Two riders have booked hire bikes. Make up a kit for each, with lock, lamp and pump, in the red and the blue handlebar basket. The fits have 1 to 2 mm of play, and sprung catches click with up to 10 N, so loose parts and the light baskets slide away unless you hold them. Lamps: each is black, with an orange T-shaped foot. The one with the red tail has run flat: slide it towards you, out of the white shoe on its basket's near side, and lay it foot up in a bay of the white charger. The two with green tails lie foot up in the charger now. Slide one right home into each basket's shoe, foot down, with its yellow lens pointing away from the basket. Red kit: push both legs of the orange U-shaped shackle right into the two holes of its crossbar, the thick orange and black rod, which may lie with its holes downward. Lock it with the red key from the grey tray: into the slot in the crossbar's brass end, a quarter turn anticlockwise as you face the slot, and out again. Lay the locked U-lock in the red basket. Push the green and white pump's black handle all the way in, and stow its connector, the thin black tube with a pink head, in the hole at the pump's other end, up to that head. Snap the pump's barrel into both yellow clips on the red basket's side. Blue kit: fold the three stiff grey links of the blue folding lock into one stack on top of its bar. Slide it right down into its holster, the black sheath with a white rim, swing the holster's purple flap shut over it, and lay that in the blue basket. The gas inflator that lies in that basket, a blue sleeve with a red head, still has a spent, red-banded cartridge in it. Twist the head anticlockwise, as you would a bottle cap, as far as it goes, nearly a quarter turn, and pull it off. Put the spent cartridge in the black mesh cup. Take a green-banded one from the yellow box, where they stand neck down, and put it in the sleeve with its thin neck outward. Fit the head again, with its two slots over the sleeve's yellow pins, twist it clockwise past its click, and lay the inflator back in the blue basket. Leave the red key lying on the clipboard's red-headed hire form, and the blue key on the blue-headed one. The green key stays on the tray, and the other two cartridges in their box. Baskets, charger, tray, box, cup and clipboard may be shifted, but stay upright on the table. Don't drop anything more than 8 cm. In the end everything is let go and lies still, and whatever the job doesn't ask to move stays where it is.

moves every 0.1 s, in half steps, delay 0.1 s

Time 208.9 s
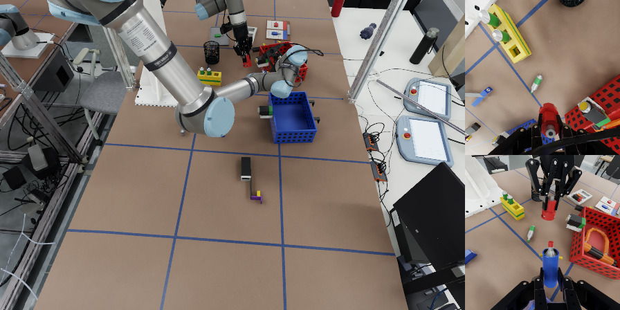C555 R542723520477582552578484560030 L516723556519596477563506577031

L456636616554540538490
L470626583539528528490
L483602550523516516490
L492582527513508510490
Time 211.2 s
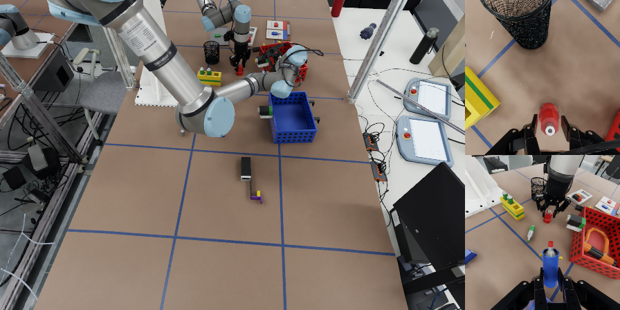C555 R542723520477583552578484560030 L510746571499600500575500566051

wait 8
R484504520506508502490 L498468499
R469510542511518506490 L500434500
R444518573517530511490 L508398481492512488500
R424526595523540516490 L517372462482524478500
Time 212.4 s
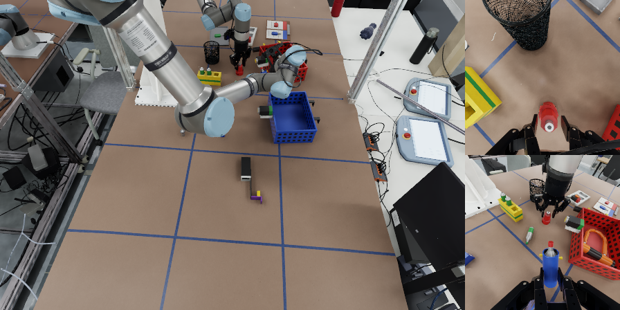C555 R539724525479580556582483554030 L510739571501600499576500565051

R422526599522540517490 L531364435469540462500
R425526594522540517490 L540362414457554451500
R445518569517528514490 L547362399451562443500
R462514544511518509490 L547364389447568438500
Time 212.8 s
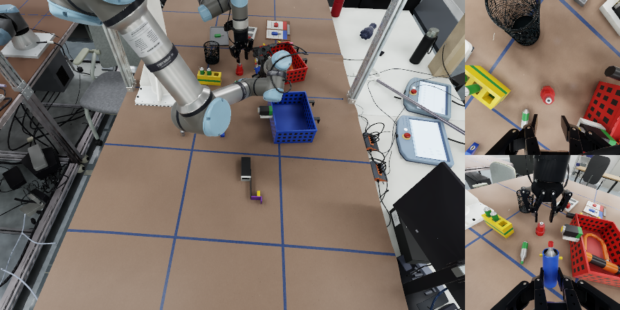C555 R531726535484574565590484541030 L514725563514598485586495552051

R479508524506510505490 L543372391448566440500
R488506511503506502490 L541378397451562443500
R493504505 L529410426464546459500
R496504502 L517440450477530471500
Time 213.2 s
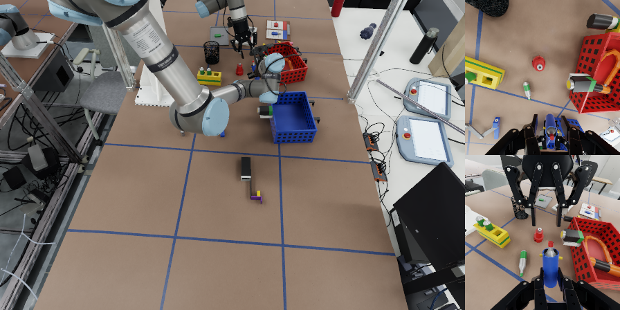C555 R529727538485572568592485536030 L520710551529587459594482529051

R497504500 L510466475487516484500
R497504500 L506484489493508492500
L504494495
L502498497
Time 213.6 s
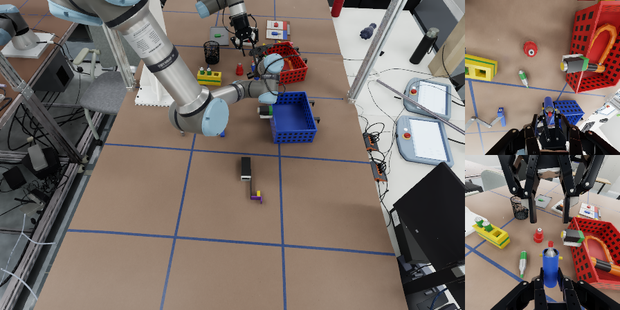C555 R528727538486572568592485536030 L521706547531582452595478524051

hold
hold
hold
hold
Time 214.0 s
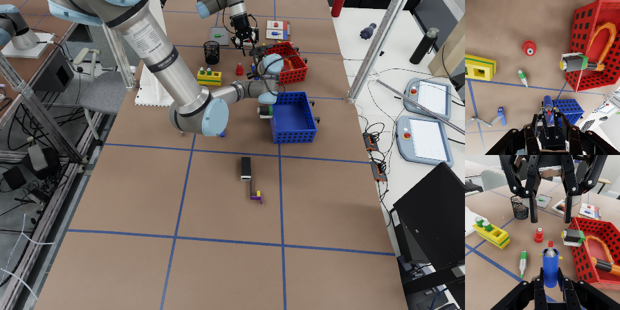C555 R528727538485572568592485536030 L521706547532582452595477523051

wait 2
L507512488509498502482
L514524476516496505482
L519538469516496505482
L522546466513498506490
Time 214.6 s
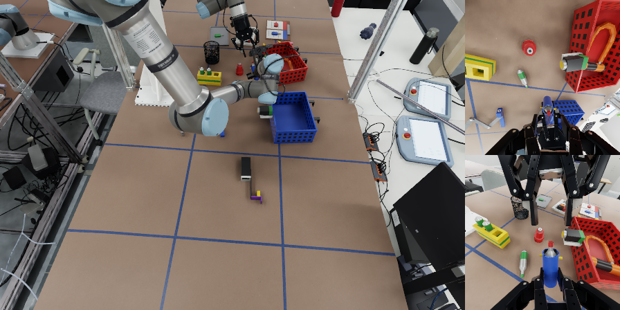C555 R528727538485572568592485536030 L522708545531584455595477524044

L521544471509500505488
L517542475
L511530483
L506518489
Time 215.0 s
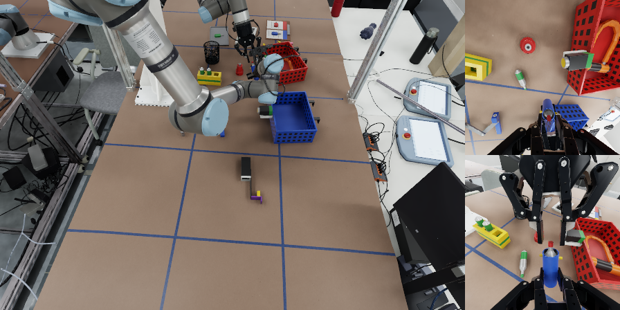C555 R528727538485572568592485536030 L524713542530586459595478523033

L502510494
L502504497
hold
hold
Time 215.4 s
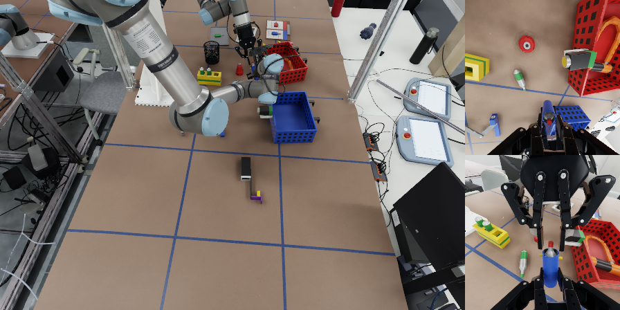C555 R528727538485572568592485536030 L525714541529586459595478523033

hold
hold
L500500500500500500468
L499500502500500500468
L499500502500500500468
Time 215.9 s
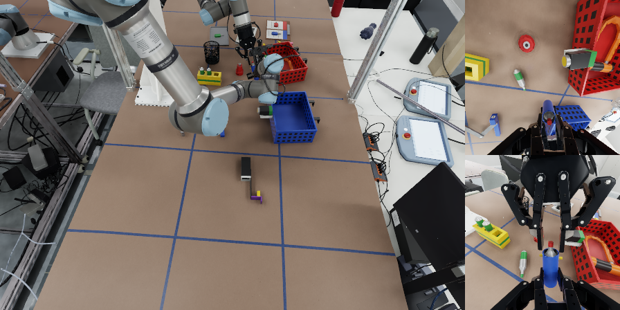C555 R528727538485572568592485536030 L525714541529586459595478523029

hold
L499500502500500500475
L499500502500500500491
L500500500500500500491
